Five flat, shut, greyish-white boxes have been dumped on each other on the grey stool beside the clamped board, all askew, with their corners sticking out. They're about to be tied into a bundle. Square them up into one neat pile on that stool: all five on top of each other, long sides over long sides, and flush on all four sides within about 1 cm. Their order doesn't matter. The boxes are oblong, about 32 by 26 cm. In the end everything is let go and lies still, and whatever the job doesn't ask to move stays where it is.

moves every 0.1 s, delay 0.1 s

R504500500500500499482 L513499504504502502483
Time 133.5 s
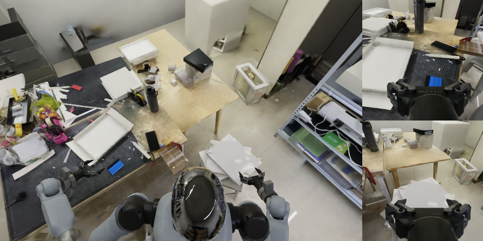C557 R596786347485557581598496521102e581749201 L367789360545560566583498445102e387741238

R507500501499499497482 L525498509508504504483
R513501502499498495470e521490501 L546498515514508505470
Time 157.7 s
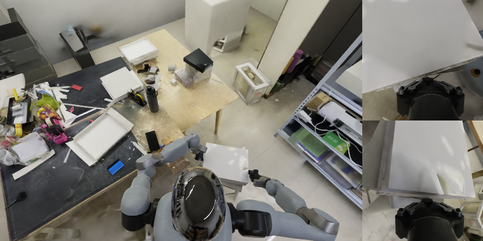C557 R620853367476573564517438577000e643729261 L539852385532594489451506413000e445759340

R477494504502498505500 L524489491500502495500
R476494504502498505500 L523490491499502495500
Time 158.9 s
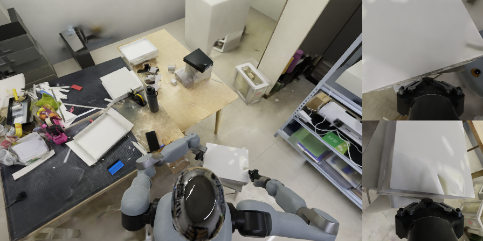C557 R620853367477573564517438577000e643729261 L539852385532594489451506413000e445759340

R476494504502498505500 L523490491499502496500
R476494504502497505500 L523490491500502495500
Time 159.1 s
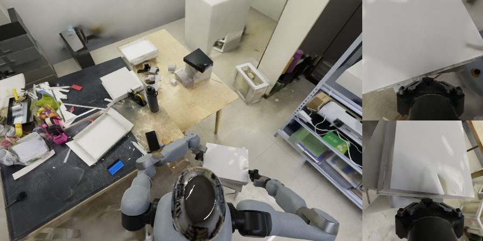C557 R620853367477573564517438577000e643729261 L539852385532594489451506413000e445759340

R476494504502497505500 L523490491500502495500
R475494503501497505500 L523490491499502496500
R474494504501498505500 L522490492499502496500
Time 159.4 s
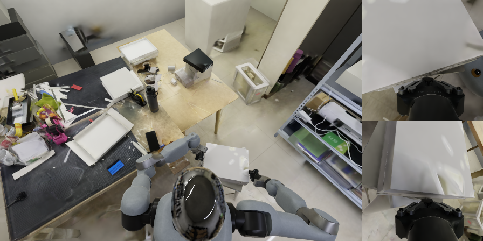C557 R620853367477573564517438577000e643729261 L539852385532594489451507413000e445760340

R475493504502498505500 L522490492499502496500
R475493504502497505500 L522489492500502496500
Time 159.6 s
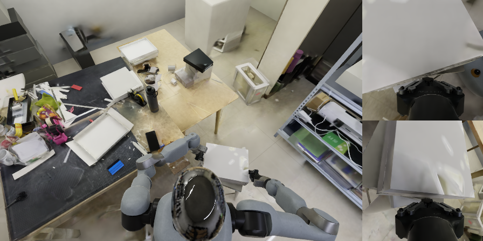C557 R620853367477573564517438577000e643729261 L539852385532594489451506413000e446760340

R475494504502497505500 L522489492500502495500
R475494503501497505500 L522489492500503495500
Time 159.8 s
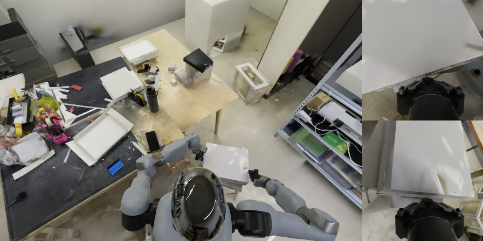C557 R620853367477573564517438577000e643729261 L539852385532594489452506413000e446759340

R475494503501497505500 L522490491499503495500
R475493504502497505500 L522490491499502496500
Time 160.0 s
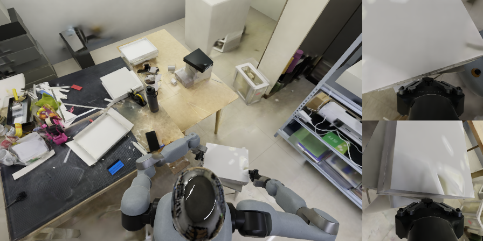C557 R620853367477573564517438577000e643729261 L539852385532594489451507413000e445759340

R475493505502498505500 L522490491499502496500
R475493504502498505500 L522490491499502496500
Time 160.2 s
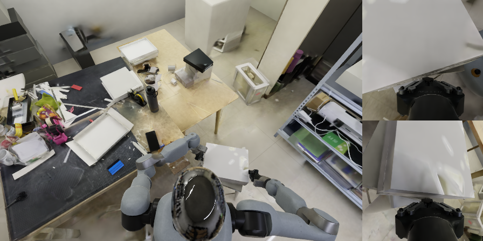C557 R620853367477573564517438577000e643729261 L539852385532594489451507413000e445759340

R476494504502497505500 L523490491499502496500
R476494504502497505500 L523490492499502496500
R476494503502497505500 L523490492499502495500
R476494504502498505500 L523490491500502495500
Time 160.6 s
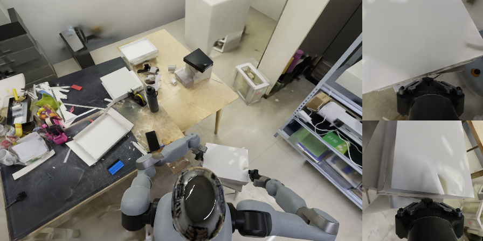C557 R620853367477573564517438577000e643729261 L539852385532594489451506413000e446759340

R476494503501498505500 L523490491500502495500
R476495503501498505500 L523490491499502496500
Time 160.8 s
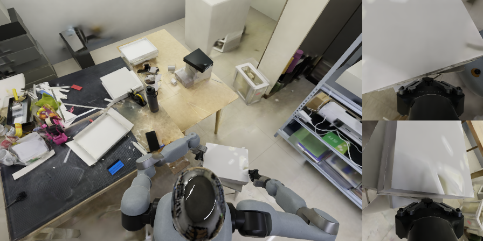C557 R620853367477573564517438576000e643729261 L539852385532594489451507413000e445759340

R475494503501497505500 L523490491499502496500
R475494503502497505500 L523490491499502496500
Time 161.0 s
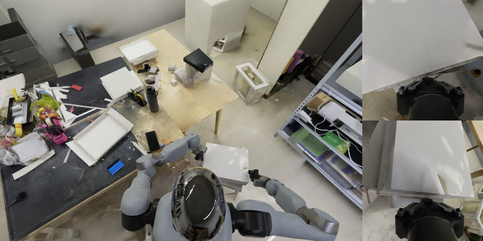C557 R620853367477573564517438577000e643729261 L539852385532594489451507413000e445760340

R476494504502497505500 L522490491499502496500
R476494504502497505500 L523490491499502496500
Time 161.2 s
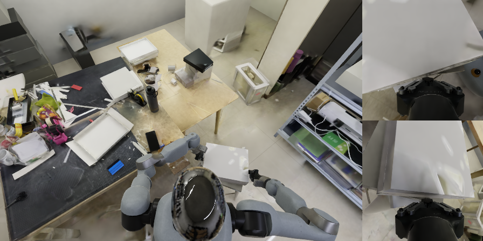C557 R620853367477573564517438577000e643729261 L539852385532594489452506413000e446759340

R476494503501497505500 L523490491500503495500
R476494503501498505500 L523490491500503495500
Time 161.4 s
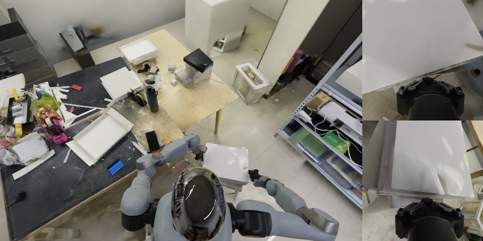C557 R620853367476573564517438577000e643729261 L539852385532594489452506413000e446759340

R476494504502498505500 L523489491499502495500
R476494504502497505500 L523490491499502496500
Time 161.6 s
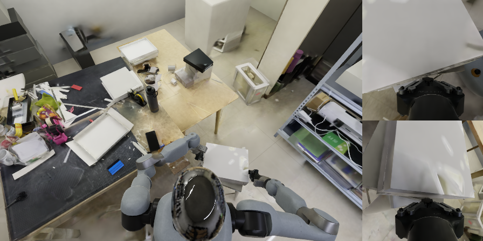C557 R620853367477573564517438577000e643729261 L539852385532594489451507413000e446759340

R475494503502497505500 L522490491499502496500
R475494503501497505500 L523490491499502496500
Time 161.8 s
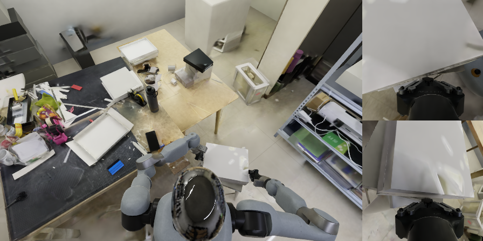C557 R620853367476573564517438577000e643729261 L539852385532594489451506413000e446759340

R476494503501498505500 L523490491499502496500
R476494504502498505500 L523490491500502495500
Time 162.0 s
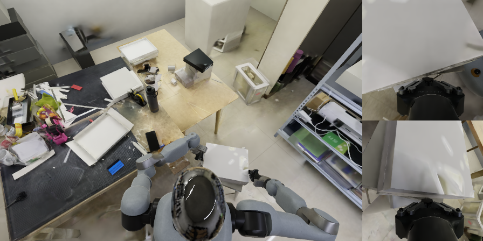C557 R620853367476573564517438577000e643729261 L539852385532594489451506413000e446759340

R476494504502498504500 L523490491500502495500
R476494503502497504500 L523490490499502496500
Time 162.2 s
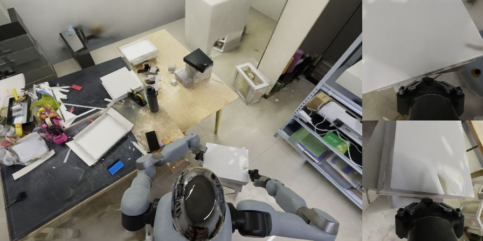C557 R620853367477573564517438577000e643729261 L539852385532594489451507413000e446759340

R475494503501497505500 L522490491499502496500
R475494503501497505500 L522490491499502496500
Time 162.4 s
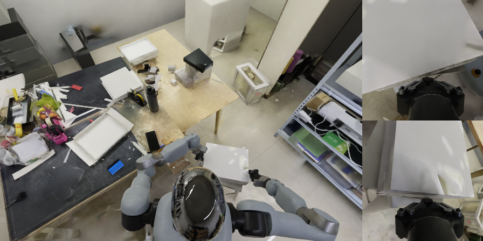C557 R620853367477573564517438577000e643729261 L539852385532594489452507413000e445760340

R475494503502497505500 L522490492499502496500
R475493504502497505500 L522490492499502496500
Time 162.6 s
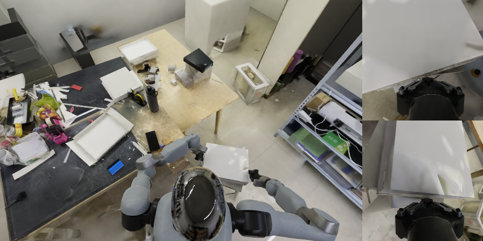C557 R620853367477573564517438577000e643729261 L539852385532594489452506413000e445760340

R475494503502497505500 L523490491500503496500
R476495503501498505500 L523490491500503495500
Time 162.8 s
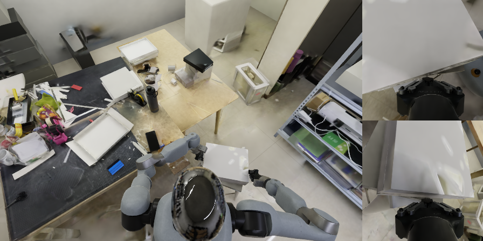C557 R620853367477573564517438577000e643729261 L539852385532594489452506413000e446759340

R476494503501498505500 L523489491499502495500
R475494503501497505500 L523489492499502495500
R475494503502497505500 L522490491499502496500
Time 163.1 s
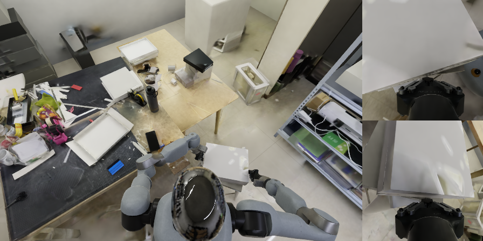C557 R620853367477573564517438577000e643729261 L539852385532594489451506413000e446759340

R475494504502497505500 L522490491499502496500
R475494503502497505500 L522490491499502496500
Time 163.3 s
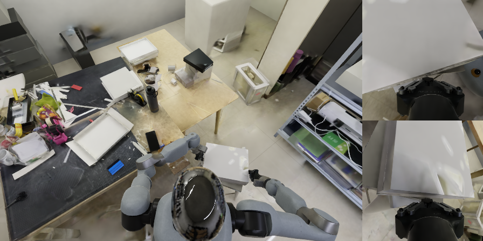C557 R620853367477573564517438577000e643729261 L539852385532594489451506413000e446759340

R475494503501497505500 L522490491500502496500
R475494503501497505500 L523490491500502495500
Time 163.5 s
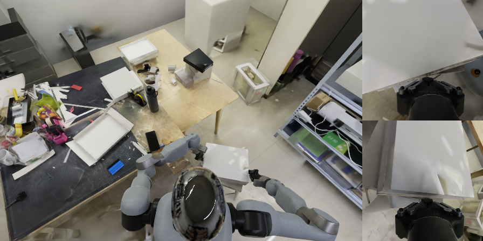C557 R620853367477573564517438577000e643729261 L539852385532594489452506413000e446759340

R474494497502501506500 L524490493502506495500
R473493491502504507500 L525490493504510494500
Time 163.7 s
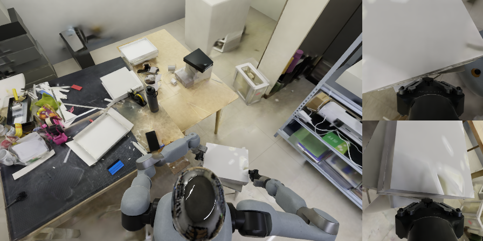C557 R620853367477573565518438576000e643728261 L539852385532594490451507413000e445759340

R471495482502505507500 L526490496505512494500
R470494481502505507500 L527489498506512494500
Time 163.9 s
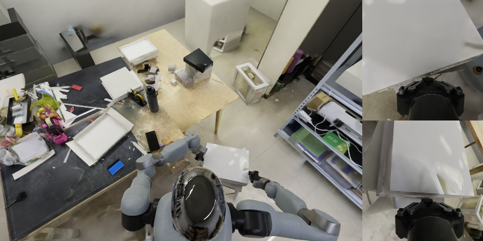C557 R620853365480572566522437575000e643727259 L540852385532594490446510417000e445759341

R469495484501503507500 L526491498505510494500
R471495490501502506500 L526492494503508494500
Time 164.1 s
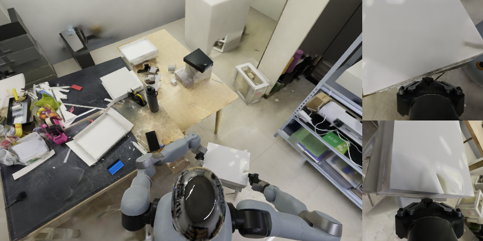C557 R619853360483572568527437573000e644725258 L541852387533594492441514421000e445759341

R474496498502500505500 L523494492501505495500e504496504
R476498501502498505500 L521496492500503496500e505496504
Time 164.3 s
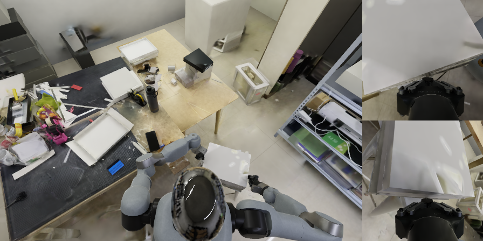C557 R619854358484572568529438573000e644725257 L541852387534594493438517423000e445758342

R482499502501498504500 L514498493500502497500
R488501500500499503500 L508500494499501498500
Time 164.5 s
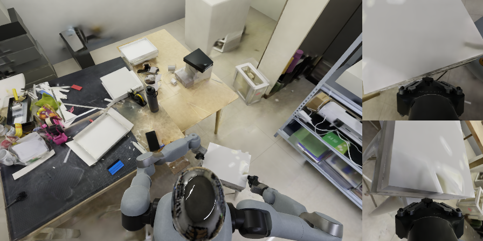C557 R618854358484572568529438573000e644725257 L541853388534594494438517423000e445757342

R494500500500499502500 L504500496499501499500
R498500500500500501500 L500502499500500500500
